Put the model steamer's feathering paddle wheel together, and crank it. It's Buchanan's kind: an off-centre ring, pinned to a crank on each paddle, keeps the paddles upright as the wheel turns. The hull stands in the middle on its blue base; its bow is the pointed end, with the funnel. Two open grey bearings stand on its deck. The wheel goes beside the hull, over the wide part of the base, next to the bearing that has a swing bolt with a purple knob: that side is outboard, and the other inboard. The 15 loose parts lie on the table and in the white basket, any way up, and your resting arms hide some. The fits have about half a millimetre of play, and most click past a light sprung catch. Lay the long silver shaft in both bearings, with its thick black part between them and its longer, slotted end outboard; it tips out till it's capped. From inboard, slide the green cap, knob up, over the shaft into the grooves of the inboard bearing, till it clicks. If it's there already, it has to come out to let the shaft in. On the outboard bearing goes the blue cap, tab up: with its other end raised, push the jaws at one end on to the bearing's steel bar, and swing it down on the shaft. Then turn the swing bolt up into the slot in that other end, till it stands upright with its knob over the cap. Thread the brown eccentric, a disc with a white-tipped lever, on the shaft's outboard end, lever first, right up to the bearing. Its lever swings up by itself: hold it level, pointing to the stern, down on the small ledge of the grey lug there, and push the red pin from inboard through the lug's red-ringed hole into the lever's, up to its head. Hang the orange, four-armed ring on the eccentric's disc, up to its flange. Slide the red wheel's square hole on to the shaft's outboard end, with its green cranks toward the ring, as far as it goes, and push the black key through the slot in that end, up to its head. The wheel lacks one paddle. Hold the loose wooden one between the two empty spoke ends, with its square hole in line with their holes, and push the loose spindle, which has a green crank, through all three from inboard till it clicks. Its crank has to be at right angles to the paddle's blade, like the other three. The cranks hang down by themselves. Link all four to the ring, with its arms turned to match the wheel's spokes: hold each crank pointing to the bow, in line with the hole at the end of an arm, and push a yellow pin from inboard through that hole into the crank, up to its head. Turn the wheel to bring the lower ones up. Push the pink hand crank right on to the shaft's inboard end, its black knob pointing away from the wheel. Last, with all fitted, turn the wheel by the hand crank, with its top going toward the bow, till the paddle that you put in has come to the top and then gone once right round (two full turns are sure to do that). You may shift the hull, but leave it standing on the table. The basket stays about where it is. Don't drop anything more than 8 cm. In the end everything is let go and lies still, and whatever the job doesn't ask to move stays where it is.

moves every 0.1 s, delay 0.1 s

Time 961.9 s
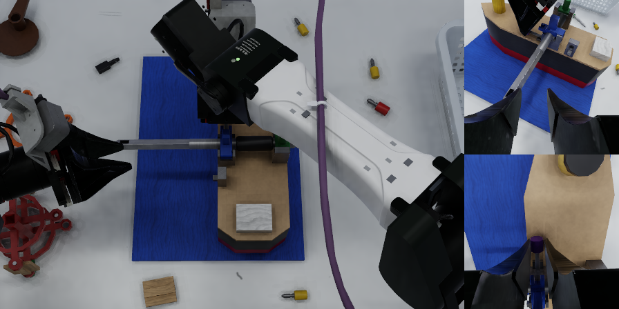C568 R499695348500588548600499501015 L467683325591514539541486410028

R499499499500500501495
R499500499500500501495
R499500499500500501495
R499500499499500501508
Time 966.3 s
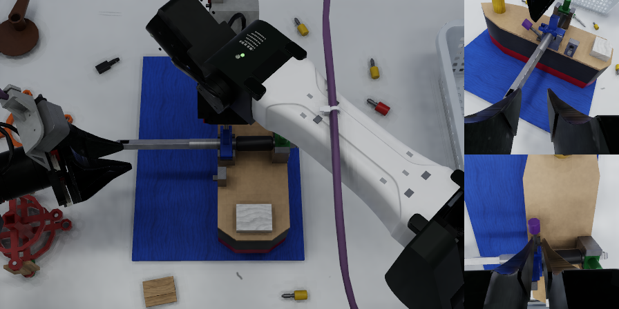C568 R500687344501588548600498501010 L467683325591514539541486410028

R497505506
R497505506
R497505506501499501508
R497505506
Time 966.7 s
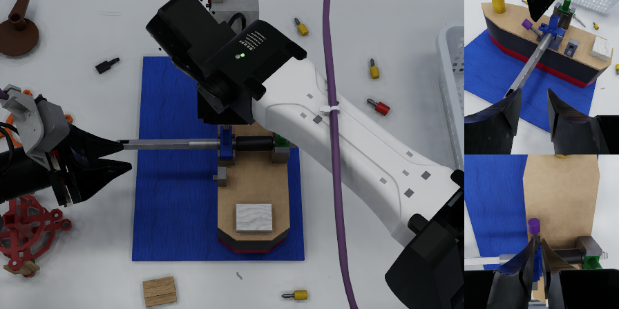C568 R500687344501588548600498501008 L467683325591514539541486410028

R498505505
R499505504
R499505503500499500508
R499506503
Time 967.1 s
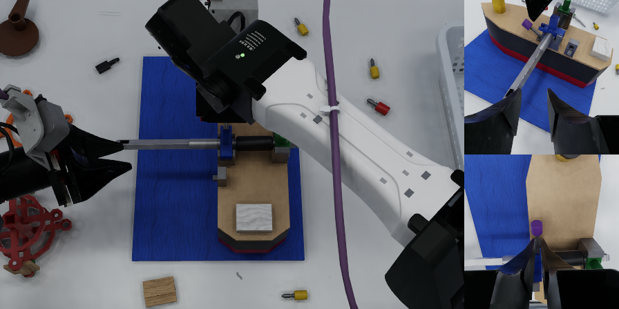C568 R499686344500587549600499501006 L467683325591514539541486410028

R499506503
R500506503
R500506503500499499508
R500506502
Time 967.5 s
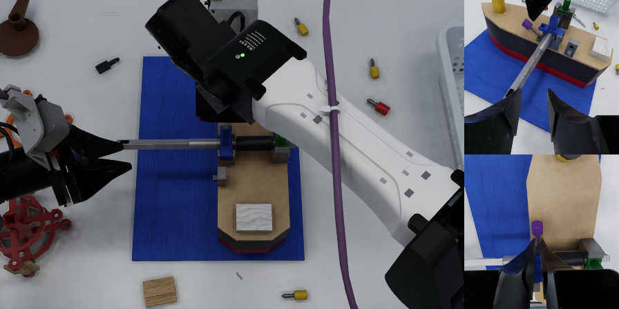C568 R499686344500587549600499501005 L467683325591514539541486410028

R500506502
R500506503499500499508
R501506503
R500506502
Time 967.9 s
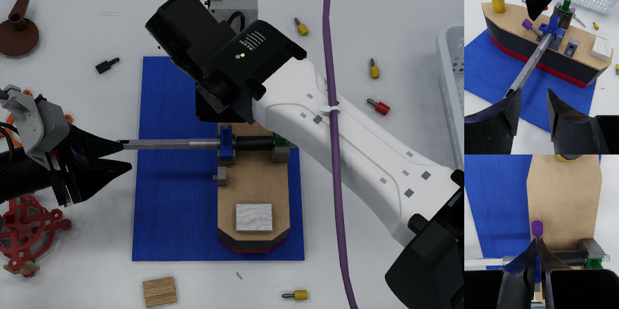C568 R499686344500587549600500501002 L467683325591514539541486410028

R500506503
R500506502500499499508
R501506503500500499530
R500506503499500499530
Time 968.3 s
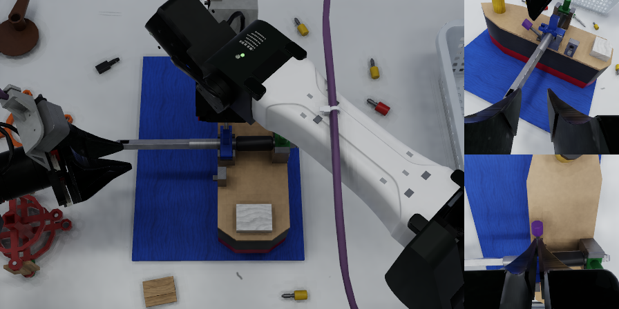C568 R499686344500587549600500501005 L467683325591514539541486410028

R500506503499500499523
R500506503
R500506503
R500506503
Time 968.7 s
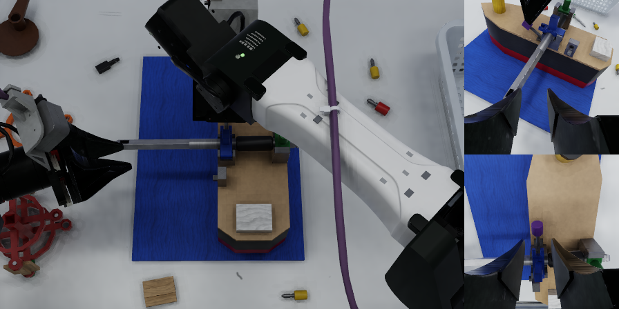C568 R499686345500587549600500501032 L467683325591514539541486410028

R500506503
R500506503500499499500
R500507502501499499500
R499510503502499499500
R500513505
R502513504
R502513504502499498500
R502513504503499497500
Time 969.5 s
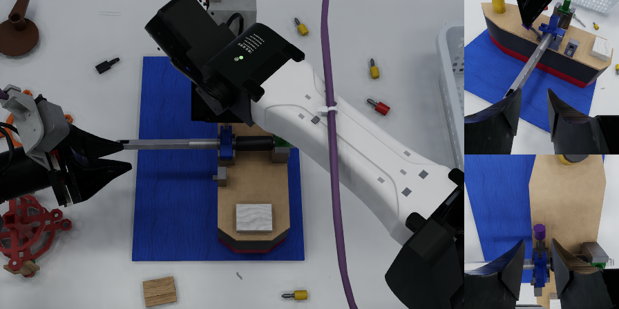C568 R498688345499587550600501501032 L467683325591514539541486410028

R503513504502499497500
R504512505503499497500
R503512506503499497500
R504513505503499497500
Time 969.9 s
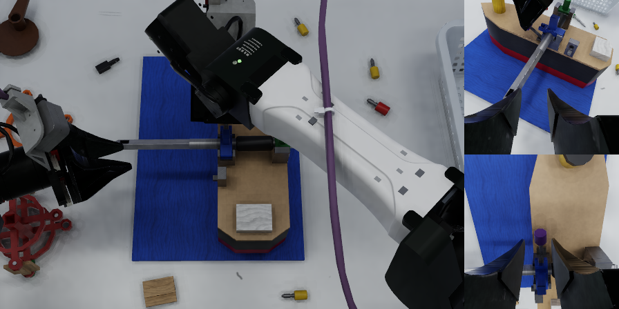C568 R498690346500586551600500500032 L467683325591514539541486410028

R504510504502499497500
R504508503502498497500
R504506502501498497500
R504506501501498497500
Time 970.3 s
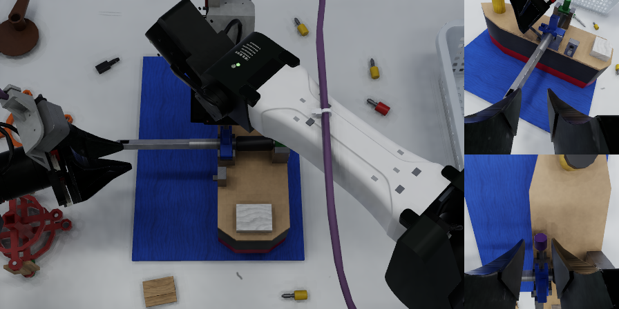C568 R498691347500586552600500500032 L467683325591514539541486410028

R504506501501499497500
R504506501501499497500
R505506501501499497500
R504506501501499497500
R504506501501499497500
R504506501501499497500
R504506501501499497500
R504506501501499497500
R504506500500499497500
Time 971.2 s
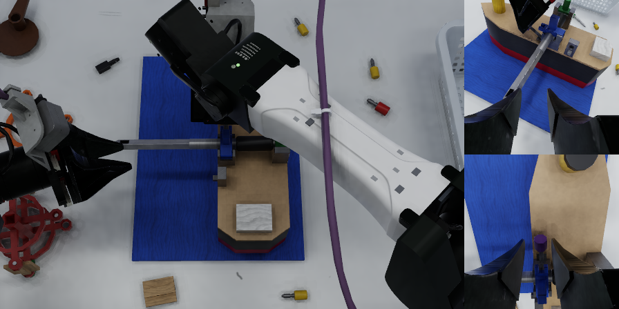C568 R498691347500585552600500500032 L467683325591514539541486410028

R503504500
R501502500
hold
hold
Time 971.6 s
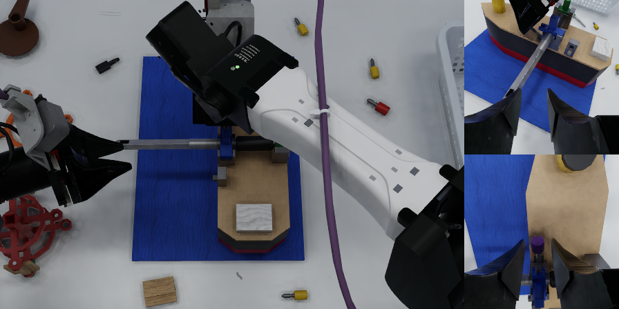C568 R499692347501585552600498501032 L467683325591514539541486410028

R501501500500499499495
R501501500500499499495
R501501500500499500490
R500502500500500500490
R500501500500500500490
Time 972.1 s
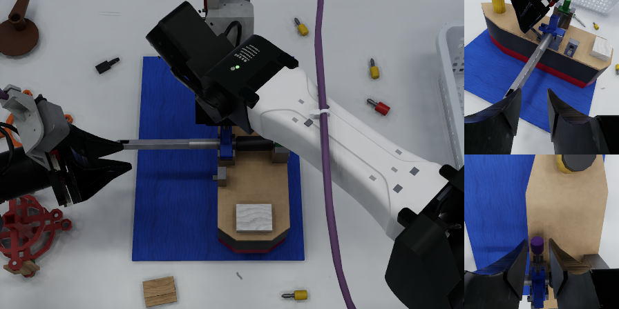C568 R499693347502585553600497501023 L467683325591514539541486410028

R500500500500500500490
R500500500500500500491
R500500500500500500493
R500500500500500500495
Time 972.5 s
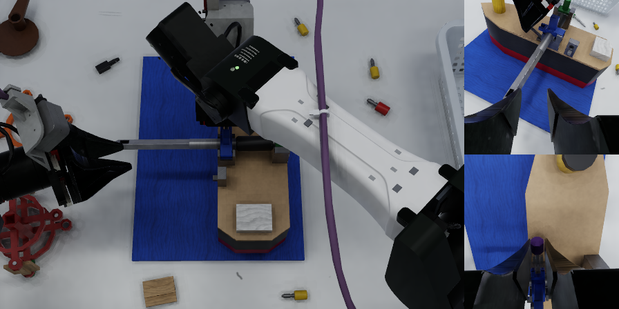C568 R499693347502585553600497501015 L467683325591514539541486410028

R500500500500500500495
R500497499503500501505
R500494498505501501500
R500492497508501501500
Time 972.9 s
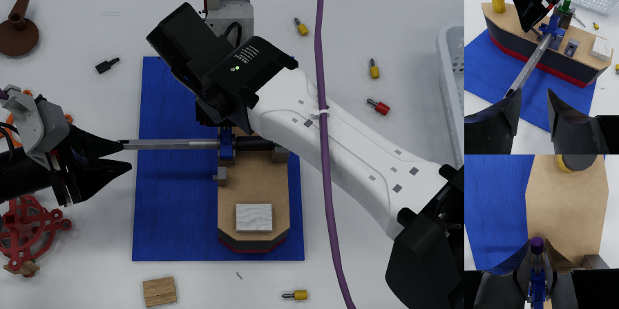C568 R499693347501584554600498501015 L467683325591514539541486410028

R500490495509501501500
R501489494510500501500
R501488493510500501500
R501487492509500501500
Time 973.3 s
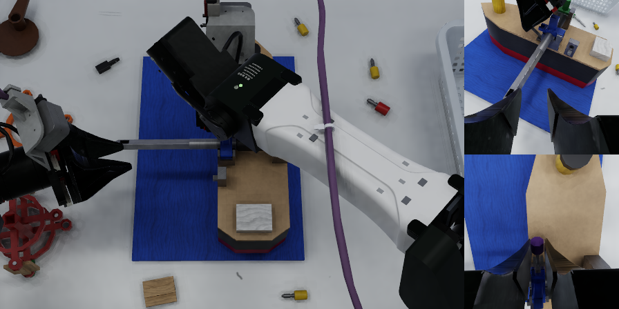C568 R499692347501580560600498501015 L467683325591514539541486410028

R501487490509500501500
R501486488508500501500
R501486487509500501500
R501486485508499501500
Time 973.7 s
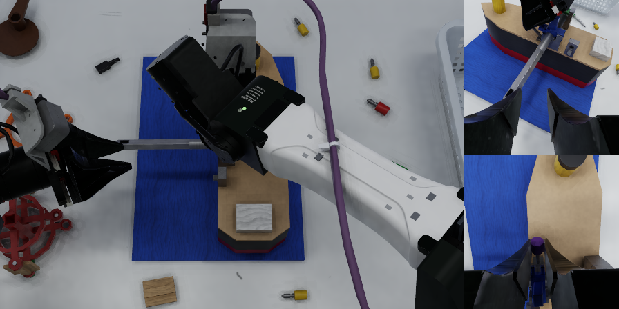C568 R499691346501573568600498501015 L467683325591514539541486410028

R501486484508499501500
R500485482508499501500
R500485481508499501500
R500486480507498501500
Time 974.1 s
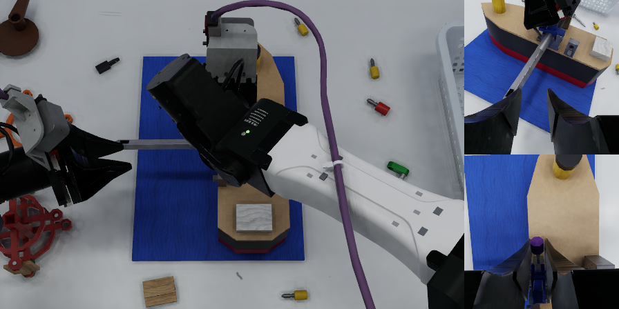C568 R499690346501566575600499500015 L467683325591514539541486410028

R500487479507498501500
R500489480506498500500
R501492482506498500500
R501493484504498500500
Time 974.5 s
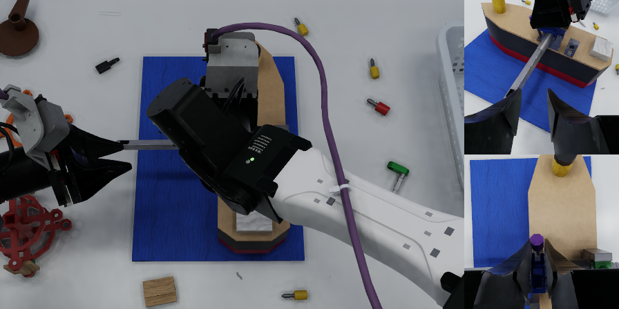C568 R499688343501559580600499500015 L467683325591514539541486410028

R501494484503498500500
R500493485
R501494485
R501494485498498499500
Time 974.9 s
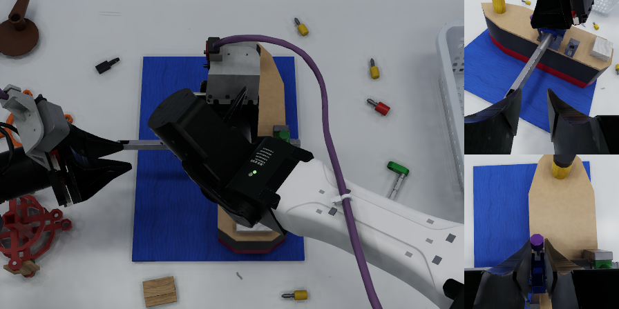C568 R499688343500555583600500500015 L467683325591514539541486410028

R501494485498498499500
R501494485498498499500
R501494485498498498500
R501494485498498499500
R501494485498498499500
R501494485498498499500
R501494485498498498500
R501494485498498498500
R501494486498498499500
R500494487
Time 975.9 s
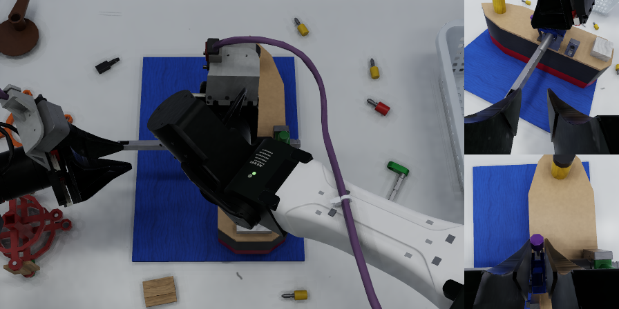C568 R499687342501555583600500499015 L467683325591514539541486410028

R500494487
R500494487
R500494487
R500494487498498500500
R500494487498498500500
R500494487498498500500
R500494487
R500494487498498500500
R500494487
R500493491499498500508
R500493494
R500493496500497500500
R500493493
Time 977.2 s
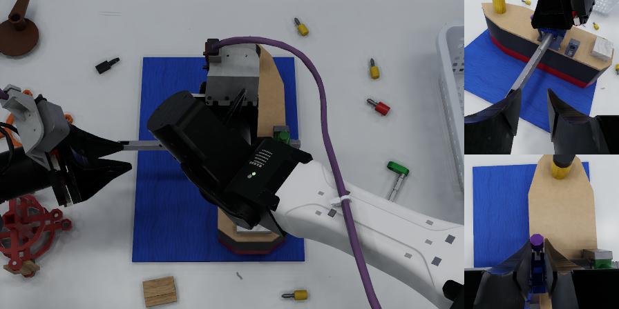C568 R499687342501555583600499499015 L467683325591514539541486410028

R501493490501498499500
R501492487
R501492484
R501493486
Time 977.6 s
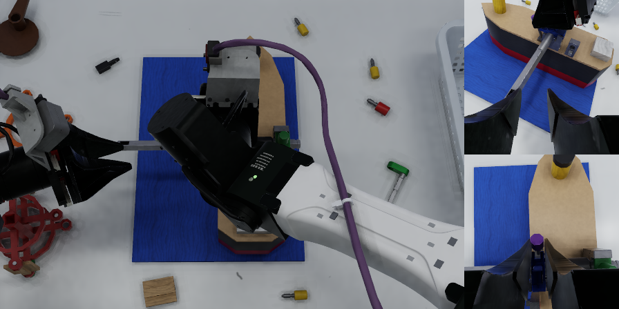C568 R499687341500554584600499500015 L467683325591514539541486410028

R501496490
R501498494
R501498496
R501498496
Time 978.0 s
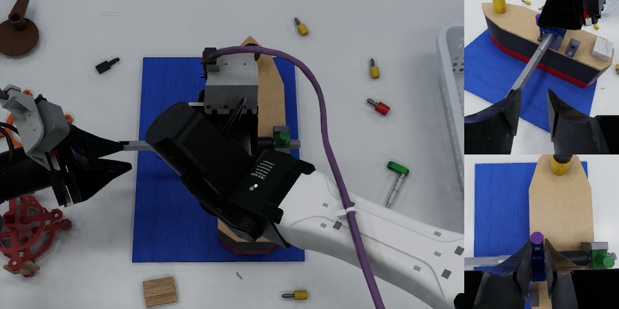C568 R499686339500554584600498501015 L467683325591514539541486410028

R501498496
R501498496
R501498496
R501498496
R501498497
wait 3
